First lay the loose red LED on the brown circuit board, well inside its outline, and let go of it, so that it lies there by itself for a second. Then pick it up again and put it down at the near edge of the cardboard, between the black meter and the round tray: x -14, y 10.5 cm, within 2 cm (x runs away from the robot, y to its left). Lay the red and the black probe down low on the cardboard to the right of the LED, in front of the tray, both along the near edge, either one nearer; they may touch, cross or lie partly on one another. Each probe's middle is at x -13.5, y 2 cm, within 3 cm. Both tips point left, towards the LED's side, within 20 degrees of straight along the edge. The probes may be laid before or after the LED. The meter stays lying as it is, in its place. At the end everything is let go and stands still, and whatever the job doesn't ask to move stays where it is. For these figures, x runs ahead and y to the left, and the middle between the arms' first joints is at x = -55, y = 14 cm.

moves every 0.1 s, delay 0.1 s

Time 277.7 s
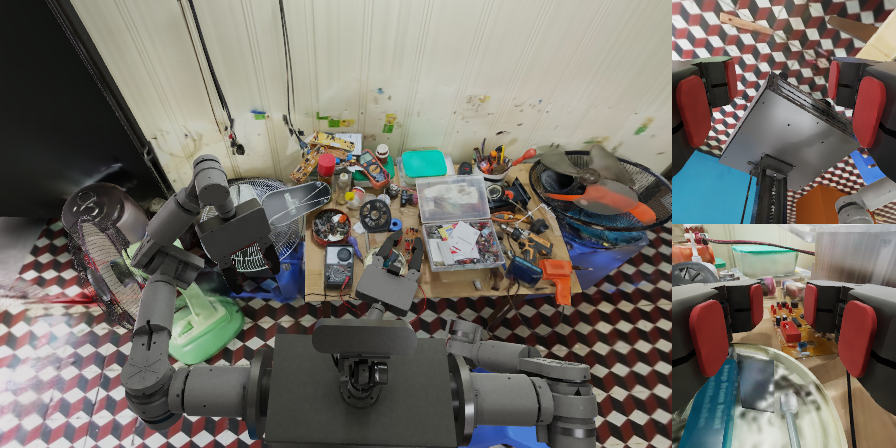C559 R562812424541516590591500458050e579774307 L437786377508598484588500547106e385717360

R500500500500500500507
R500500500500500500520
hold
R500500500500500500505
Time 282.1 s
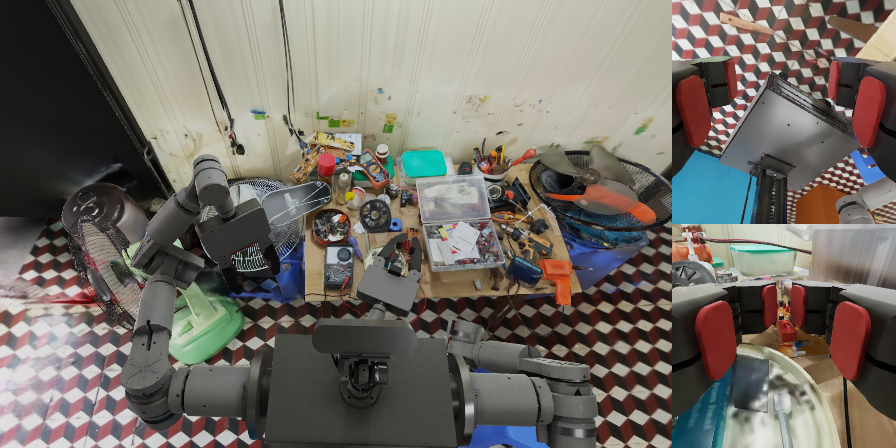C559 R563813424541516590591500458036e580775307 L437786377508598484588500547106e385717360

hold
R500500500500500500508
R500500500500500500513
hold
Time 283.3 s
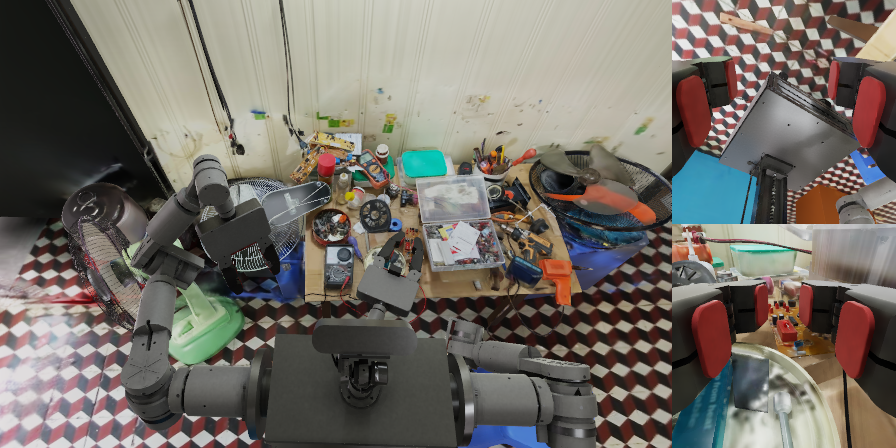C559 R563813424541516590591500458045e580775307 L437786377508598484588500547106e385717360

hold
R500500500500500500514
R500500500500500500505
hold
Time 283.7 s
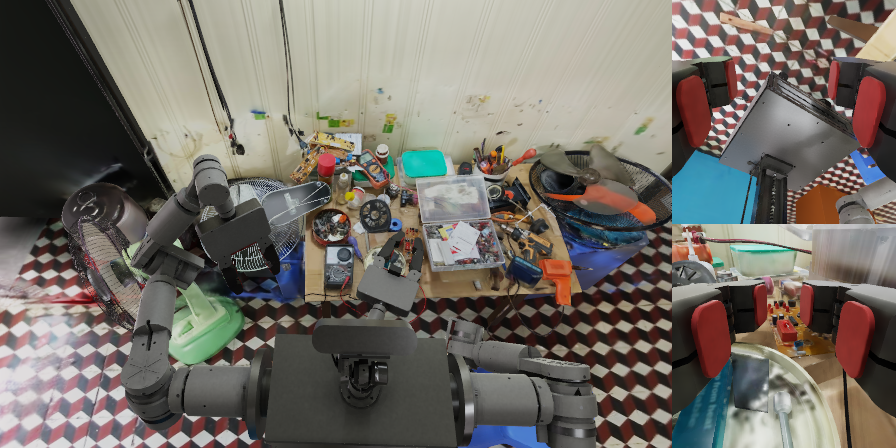C559 R563813424541516590591500458034e580775307 L437786377508598484588500547106e385717360

R500500500500500500516
hold
hold
R500500500500500500518
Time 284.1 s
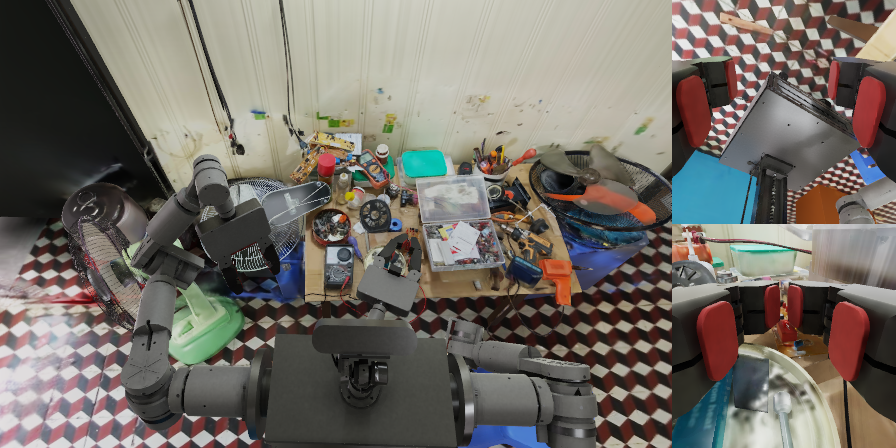C559 R563813424541516590591500458032e580775307 L437786377508598484588500547106e385717360

hold
hold
R500500500500500500516
hold
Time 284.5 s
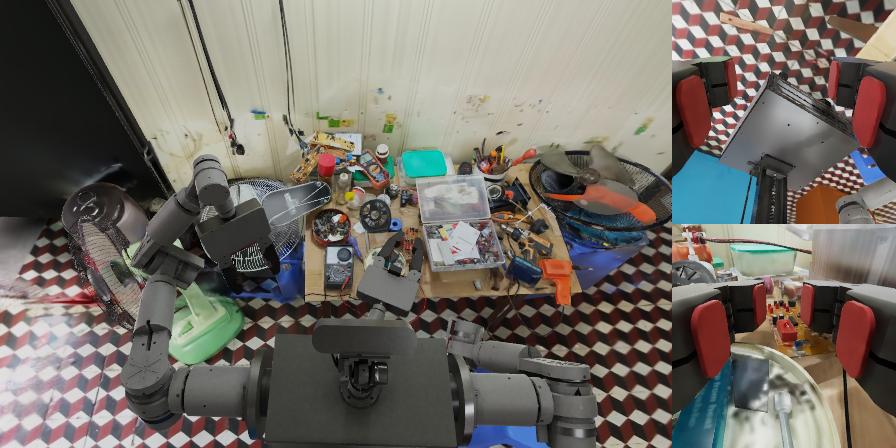C559 R563813424541516590591500458044e580775307 L437786377508598484588500547106e385717360

R500500500500500500505
R500500500500500500518
hold
R500500500500500500505
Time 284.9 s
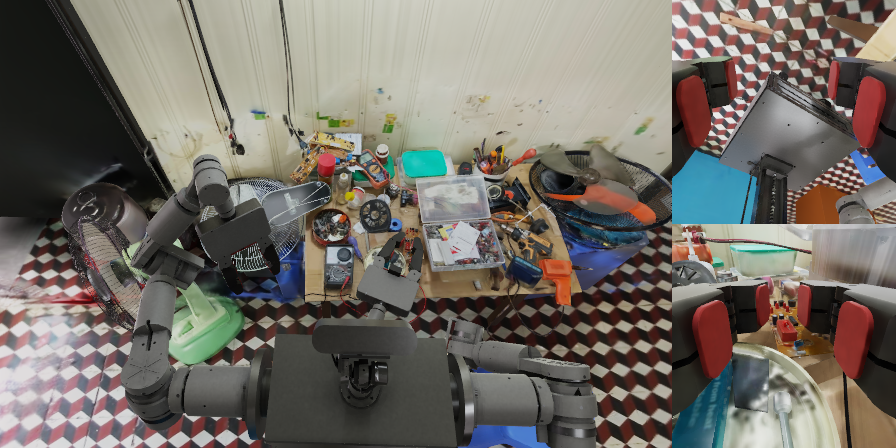C559 R563813424541516590591500458030e580775307 L437786377508598484588500547106e385717360

R500500500500500500518
hold
hold
R500500500500500500514
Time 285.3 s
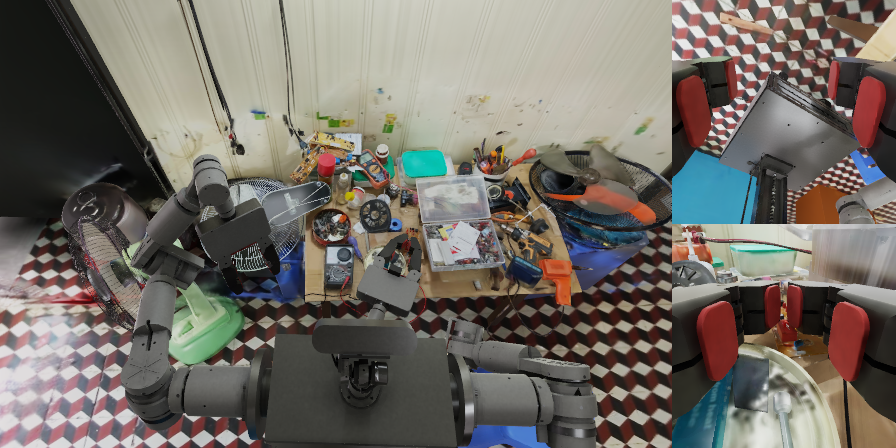C559 R563813424541516590591500458032e580775307 L437786377508598484588500547106e385717360

hold
hold
R500500500500500500519
hold
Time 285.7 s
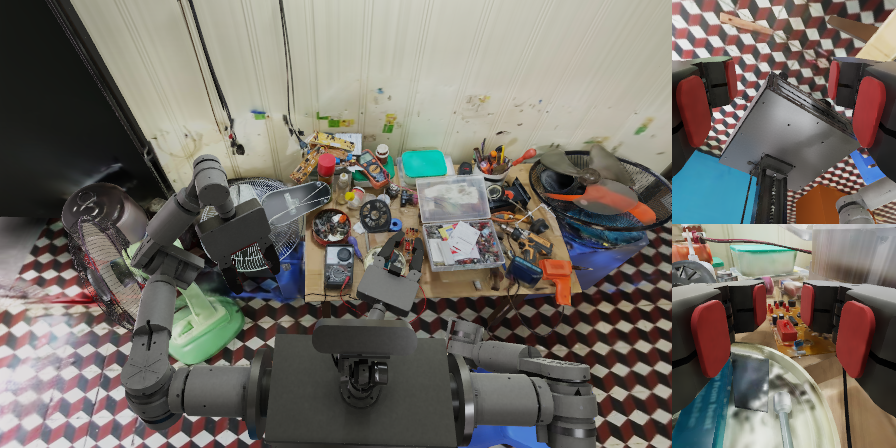C559 R563813424541516590591500458044e580775307 L437786377508598484588500547106e385717360

hold
R500500500500500500515
hold
hold
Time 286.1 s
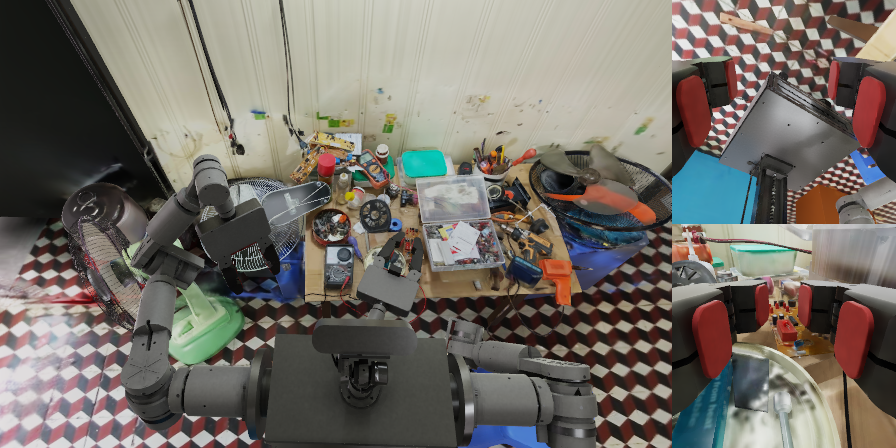C559 R563813424541516590591500458031e580775307 L437786377508598484588500547106e385717360

R500500500500500500518
hold
hold
R500500500500500500513
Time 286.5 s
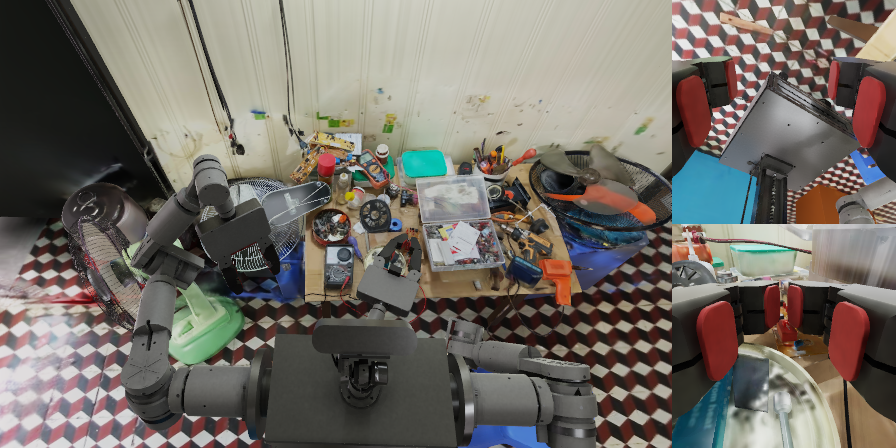C559 R563813424541516590591500458033e580775307 L437786377508598484588500547106e385717360

hold
hold
R500500500500500500511
hold
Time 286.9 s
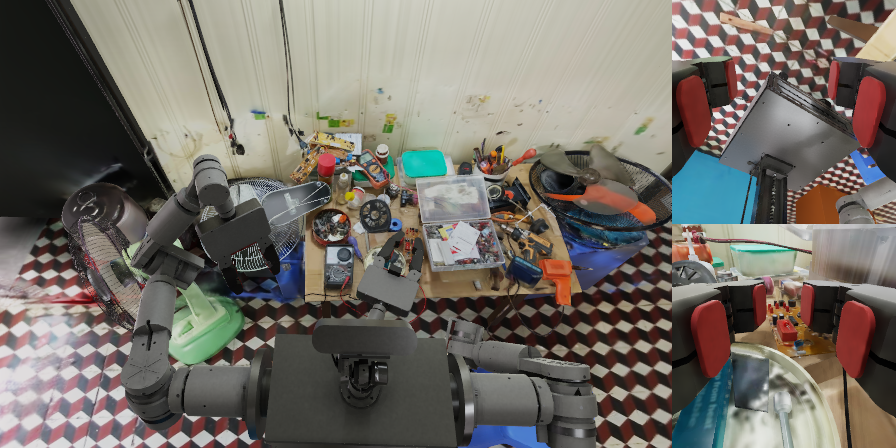C559 R563813424541516590591500458045e580775307 L437786377508598484588500547106e385717360

hold
R500500500500500500517
hold
hold
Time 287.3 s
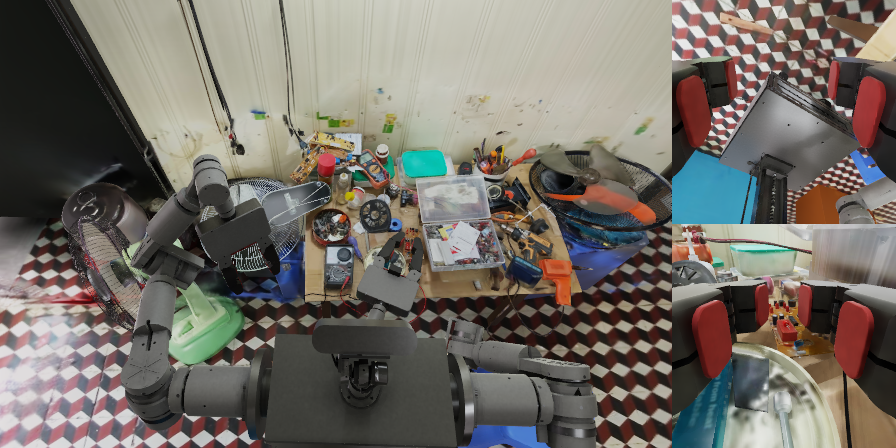C559 R563813424541516590591500458043e580775307 L437786377508598484588500547106e385717360

R500500500500500500517
hold
hold
R500500500500500500518
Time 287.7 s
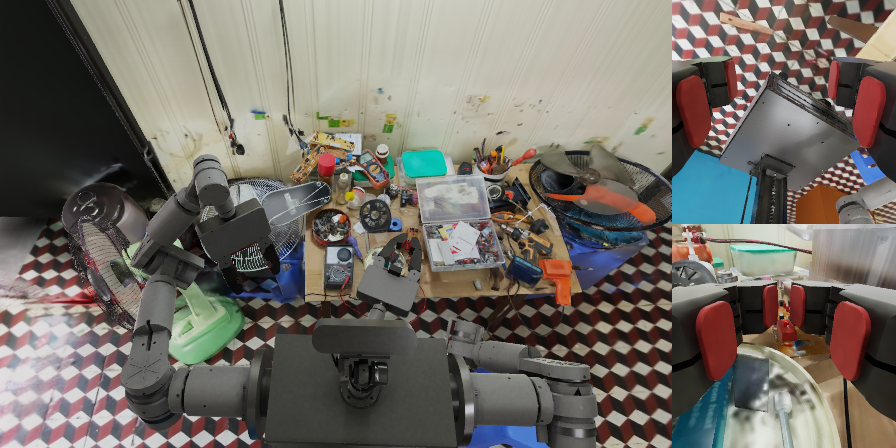C559 R563813424541516590591500458023e580775307 L437786377508598484588500547106e385717360

hold
hold
R500500500500500500518
hold
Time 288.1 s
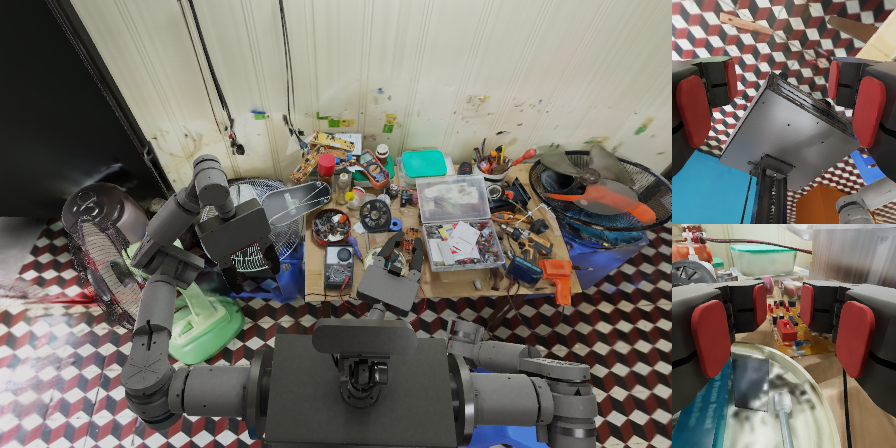C559 R563813424541516590591500458043e580775307 L437786377508598484588500547106e385717360

R500501500500500500507
R500500500500500500512
hold
R500500500500500500508
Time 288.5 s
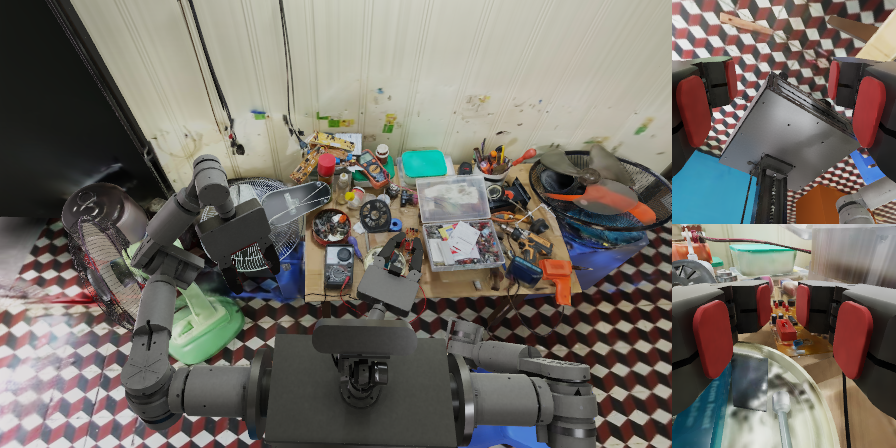C559 R563813424542516590591500458038e580775307 L437786377508598484588500547106e385717360

R500500500500500500518
hold
R500500500500500500510
R500500500500500500508
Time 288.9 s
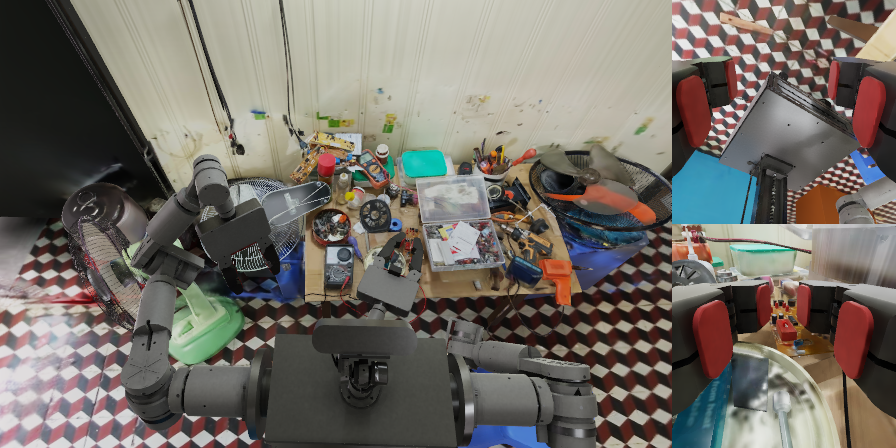C559 R563813424541516590591500458038e580775307 L437786377508598484588500547106e385717360

hold
R500500500500500500510
R500500499500500500510
hold
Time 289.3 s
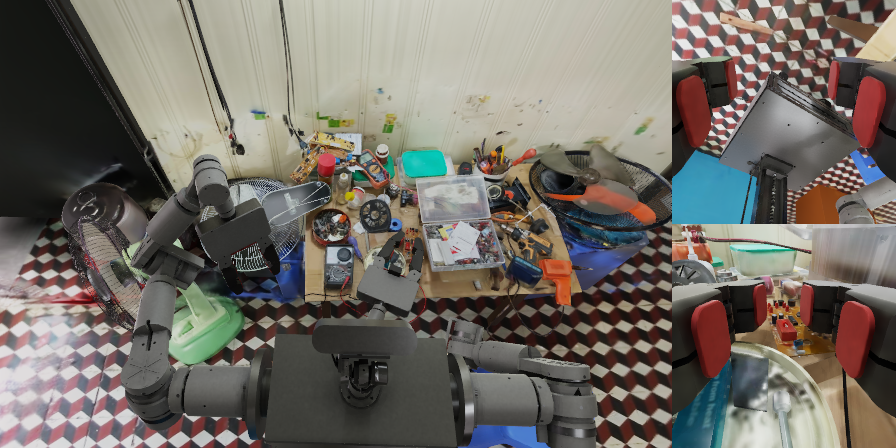C559 R563813424542516590591500458036e580775307 L437786377508598484588500547106e385717360

R500500500500500500515
R500500500500500500509
hold
R500500500500500500516
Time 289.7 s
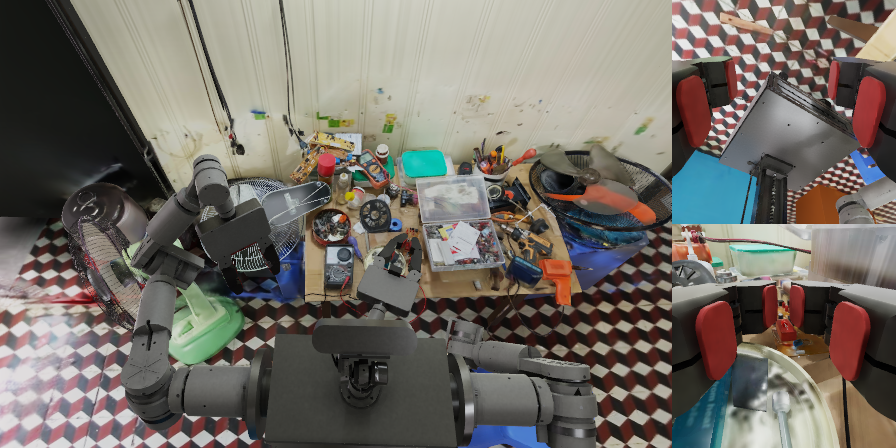C559 R563813424542516589591500458024e580775307 L437786377508598484588500547106e385717360

hold
hold
R500500500500500500517
R500500500500500500506
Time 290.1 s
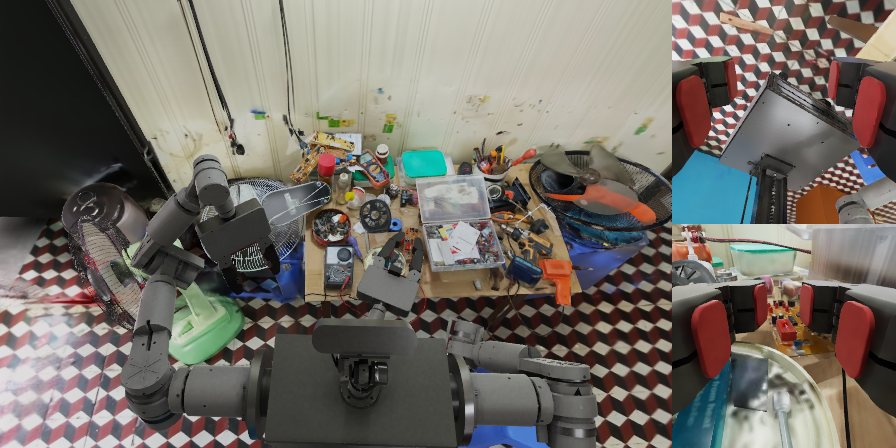C559 R563813424542516590591500458045e580775307 L437786377508598484588500547106e385717360

hold
R500500500500500500517
hold
hold
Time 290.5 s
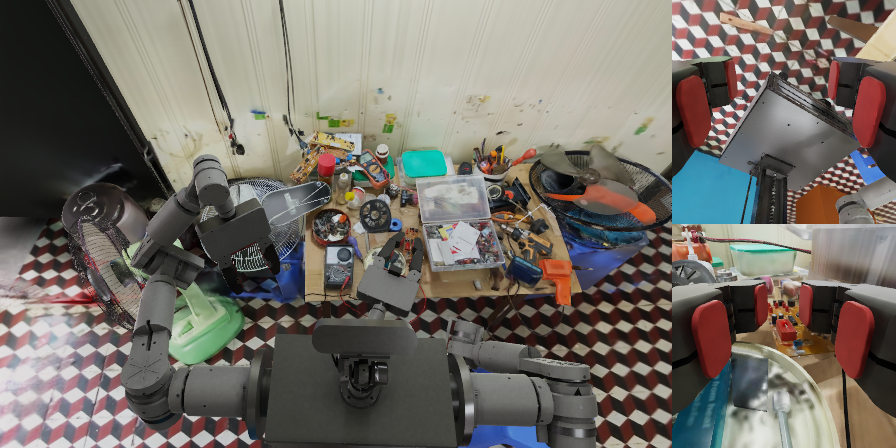C559 R563813424542516590591500458032e580775307 L437786377508598484588500547106e385717360

R500500499500499500522
R500500498500497500500
R500500498500497500500
R500500497500497499514
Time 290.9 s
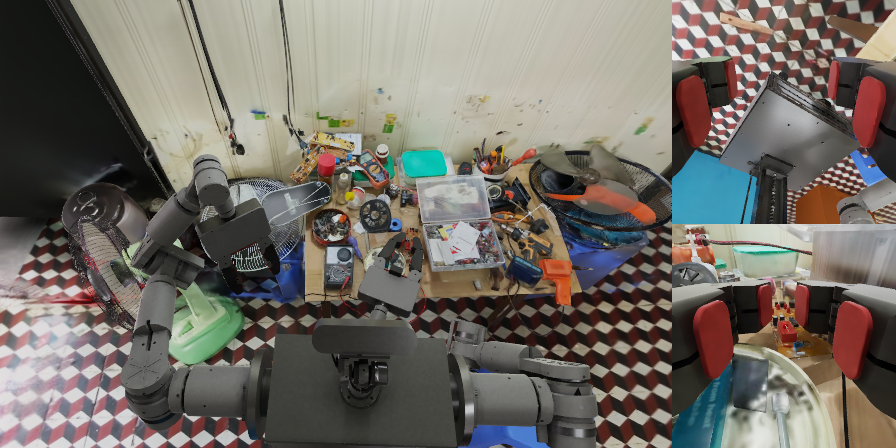C559 R563812423539516591592501460042e583776307 L437786377508598484588500547106e385717360

R500500498
R500501498499498500506
R500501498500497500518
R501501497500497500500
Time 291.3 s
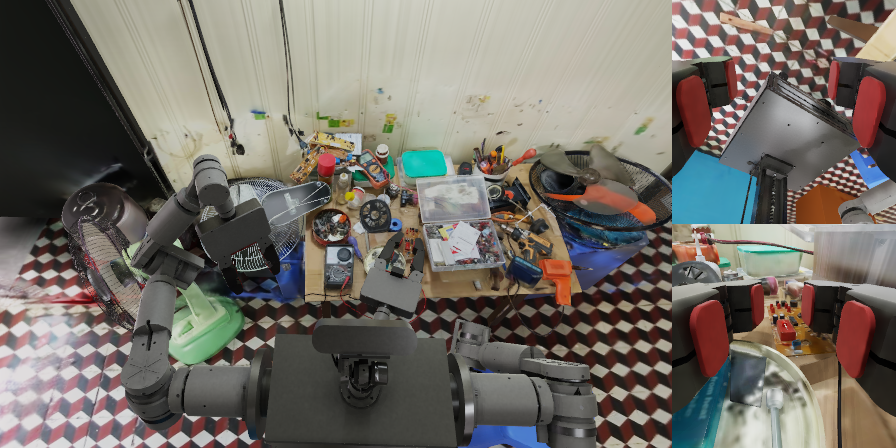C559 R562812423536516592593500463048e587778306 L437786377508598484588500547106e385717360

R499500497500498500505
R500501497500498500514
R499501498500497500500
R500501498500497500500
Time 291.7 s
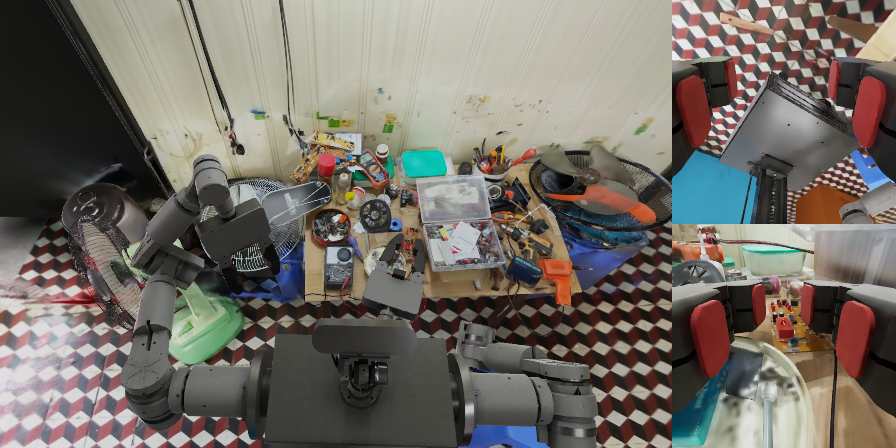C559 R562813422533516593594500466040e591779306 L437786377508598484588500547106e385717360

R500501498500497500511
hold
hold
R500500499499500500510
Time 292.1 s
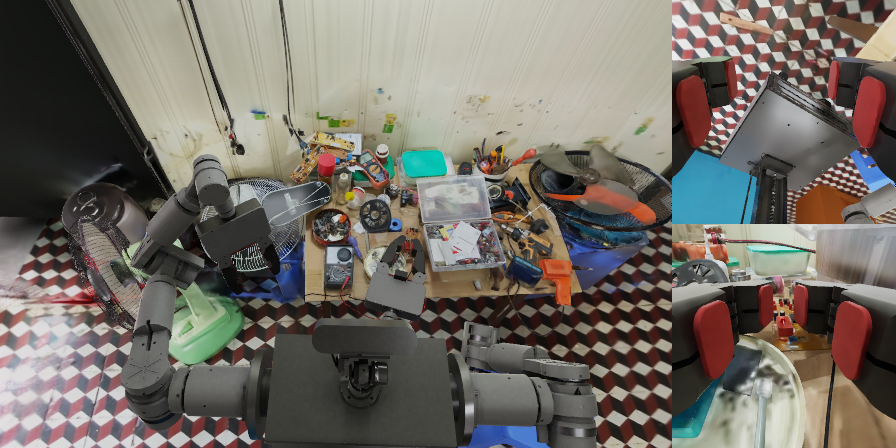C559 R562813421530516594595500469042e595780306 L437786377508598484588500547106e385717360

hold
Re500502495
R500500500500500500511e500502495
R501501499500500500508
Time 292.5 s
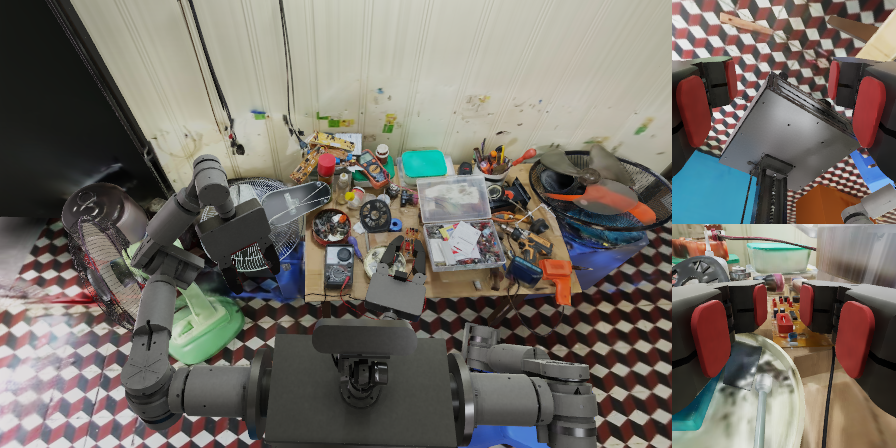C559 R562814421530517594595500469048e595780305 L437786377508598484588500547106e385717360

hold
R500500500500500500508
R500500500500500500510
hold
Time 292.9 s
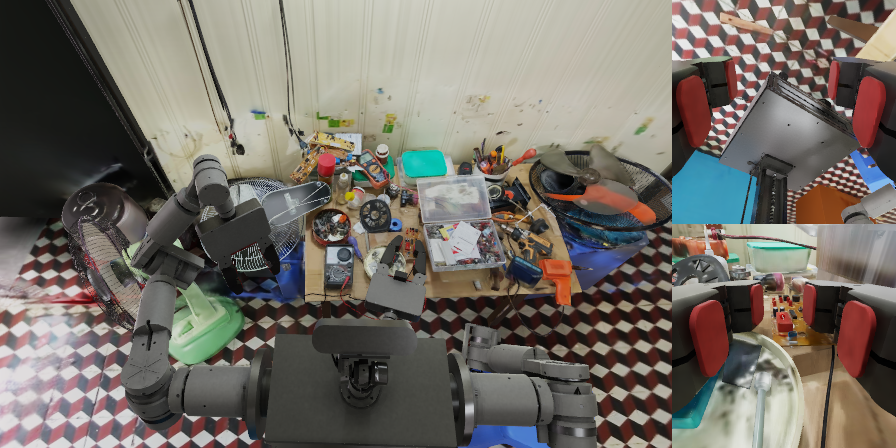C559 R562814421530517594595500470047e595781305 L437786377508598484588500547106e385717360

R500500500500500500506
R500500500500500500514
hold
R500500500500500500506
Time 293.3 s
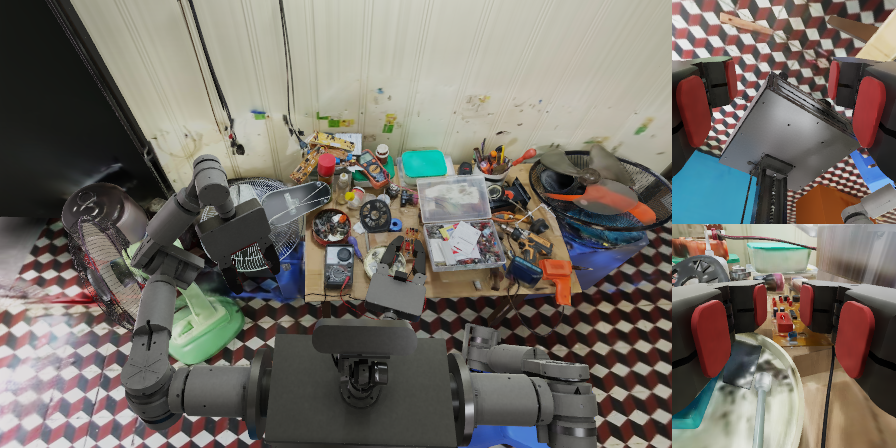C559 R562814421530517594595500470046e595781305 L437786377508598484588500547106e385717360

R500500500500500500515
hold
hold
R500500500500500500514
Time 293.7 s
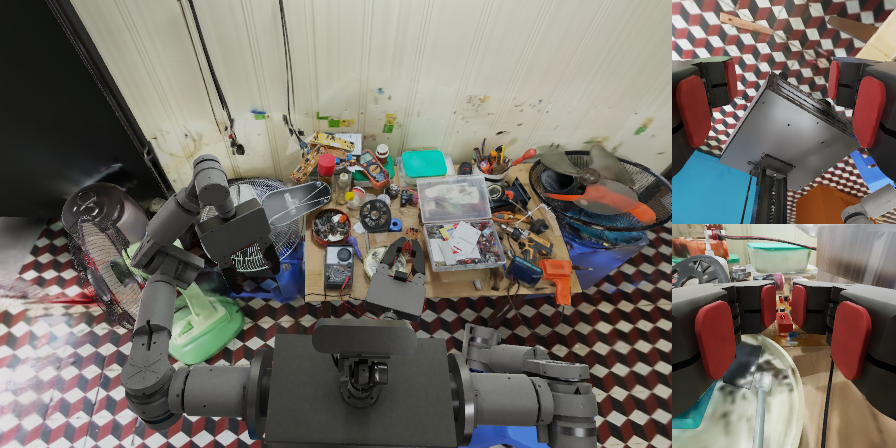C559 R562814421530517594595500470027e595781305 L437786377508598484588500547106e385717360

hold
hold
R500500500500500500515
hold
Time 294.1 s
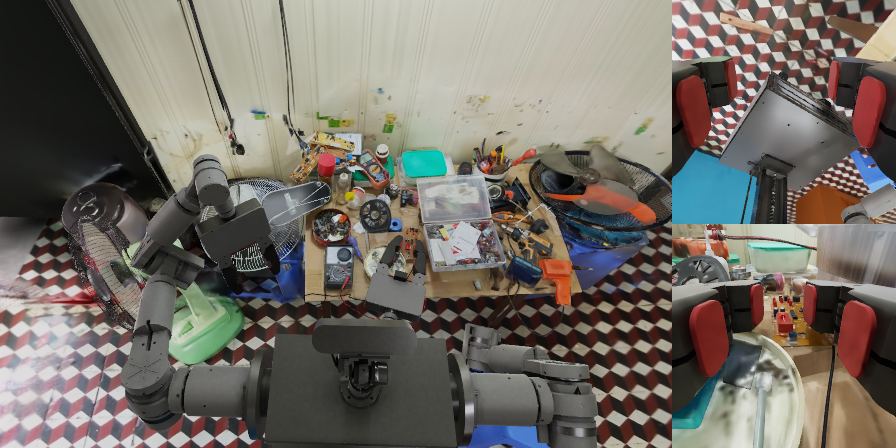C559 R562814421530517594595500470051e595781305 L437786377508598484588500547106e385717360

hold
R500500500500500500513
R500500500500500500508
hold
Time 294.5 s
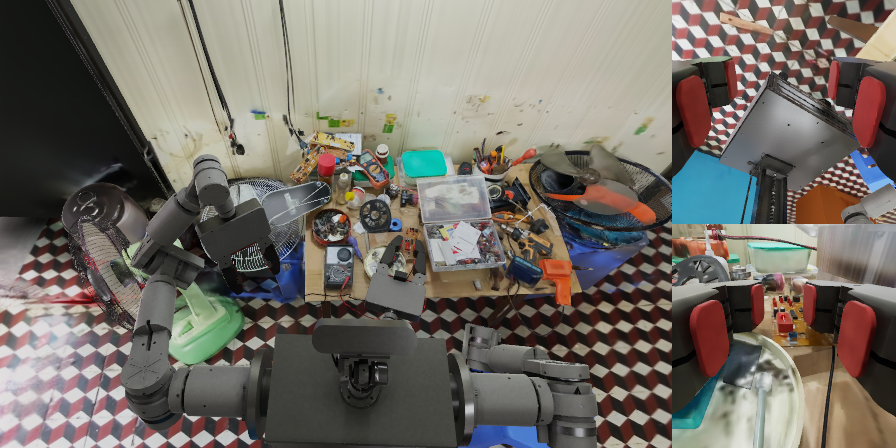C559 R562814421530517594595500470040e595781305 L437786377508598484588500547106e385717360

R500500500500500500516
R500500500500500500506
hold
R500500500500500500513
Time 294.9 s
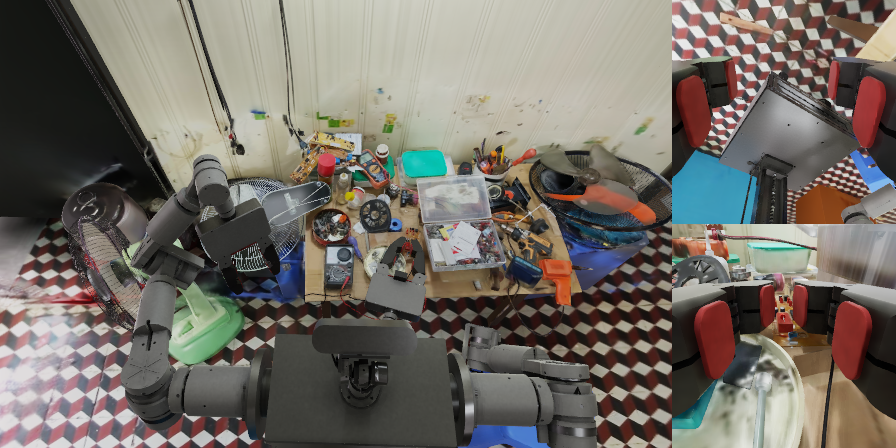C559 R562814421530517594595500470040e595781305 L437786377508598484588500547106e385717360

R500500500500500500505
hold
R500500500500500500513
R500500500500500500508
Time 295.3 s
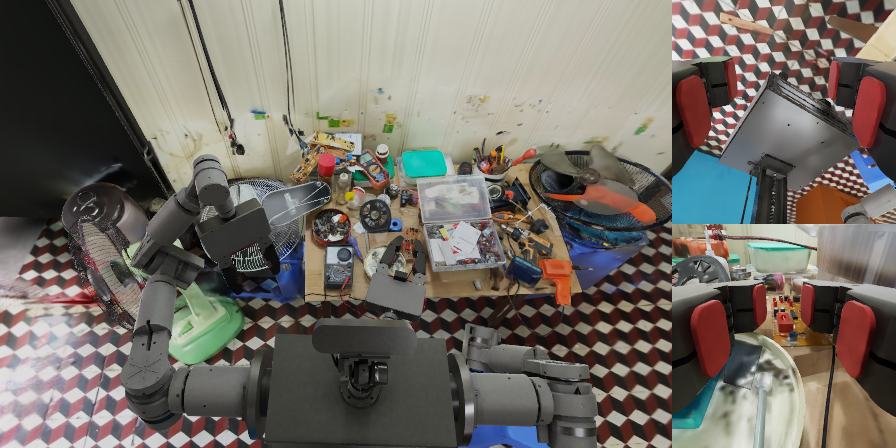C559 R562814421530517594595500470049e595781305 L437786377508598484588500547106e385717360

hold
R500500500500500500511
R500500500500500500517
hold
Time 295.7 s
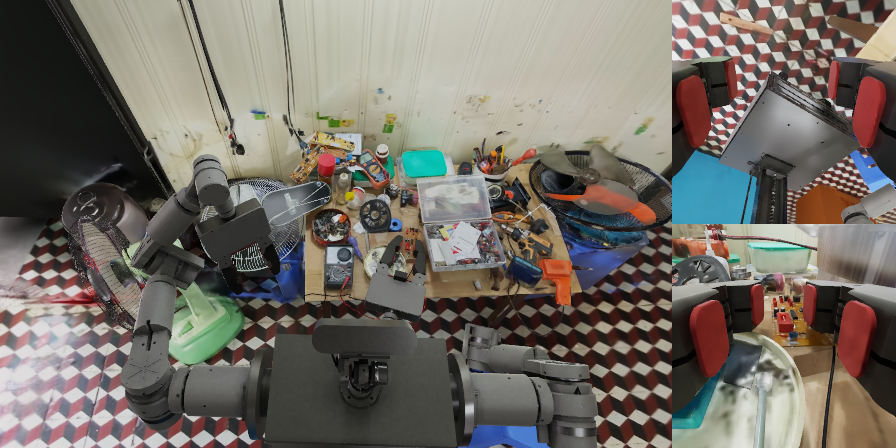C559 R562814421530517594595500470043e595781305 L437786377508598484588500547106e385717360

R500500500500500500512
R500500500500500500509
hold
R500500500500500500507
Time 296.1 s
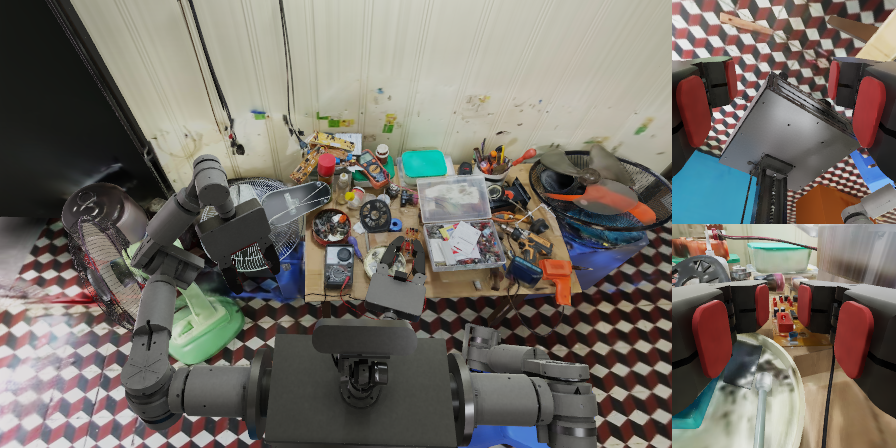C559 R562814421530517594595500470039e595781305 L437786377508598484588500547106e385717360

R500500500500500500511
hold
R500500500500500500506
R500500500500500500520
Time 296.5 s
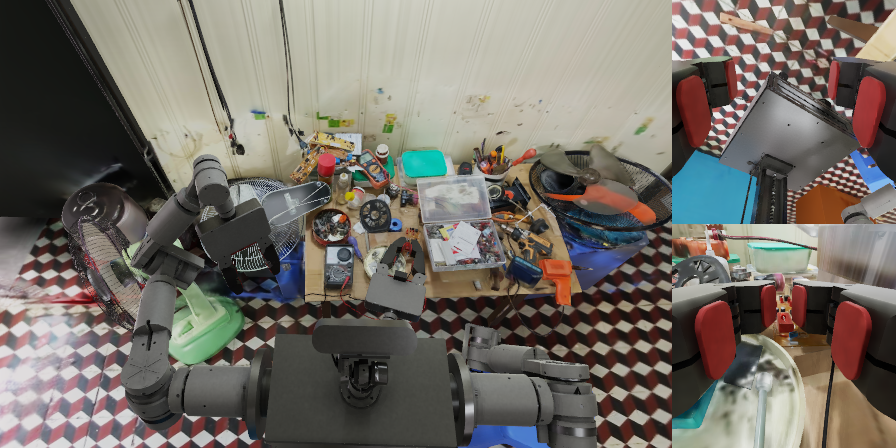C559 R562814421530517594595500470039e595781305 L437786377508598484588500547106e385717360

hold
R500500500500500500505
R500500500500500500514
hold
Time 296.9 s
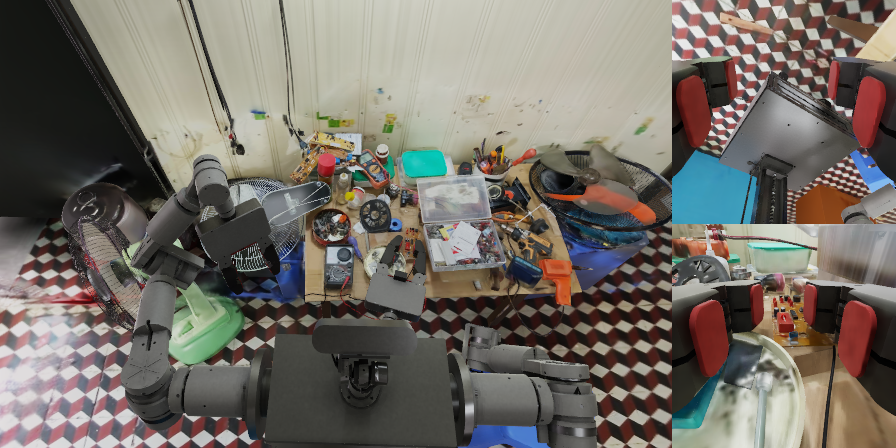C559 R562814421530517594595500470051e595781305 L437786377508598484588500547106e385717360

hold
R500500500500500500515
hold
hold
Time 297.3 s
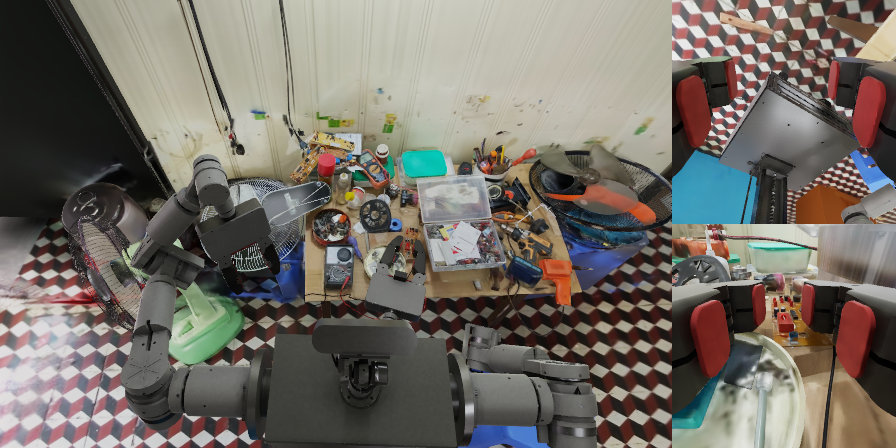C559 R562814421530517594595500470037e595781305 L437786377508598484588500547106e385717360

R500500500500500500515
hold
R500500500500500500505
R500500500500500500519
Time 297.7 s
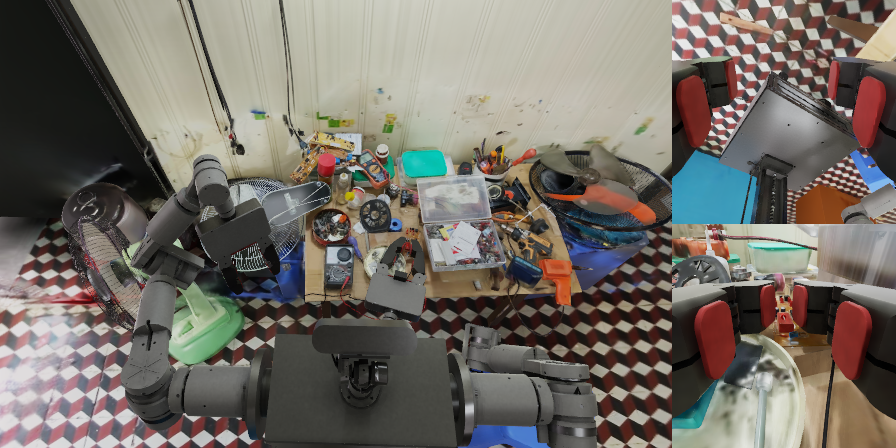C559 R562814421530517594595500470040e595781305 L437786377508598484588500547106e385717360

hold
hold
R500500500500500500516
hold
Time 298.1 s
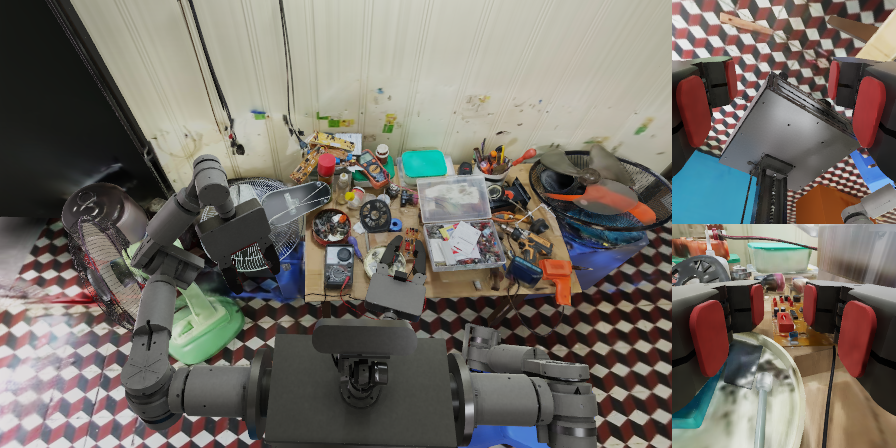C559 R562814421530517594595500470050e595781305 L437786377508598484588500547106e385717360

hold
R500500500500500500513
hold
hold
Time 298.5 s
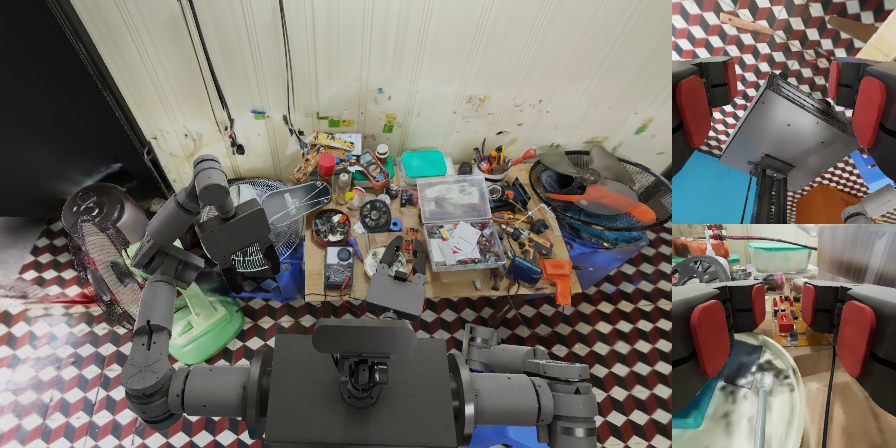C559 R562814421530517594595500470037e595781305 L437786377508598484588500547106e385717360

R500500500500500500515
hold
hold
R500500500500500500514
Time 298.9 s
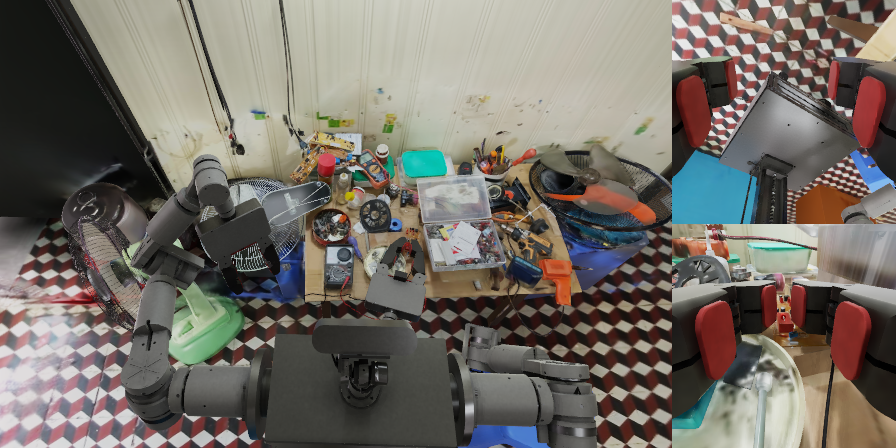C559 R562814421530517594595500470039e595781305 L437786377508598484588500547106e385717360

hold
hold
R500500500500500500511
hold
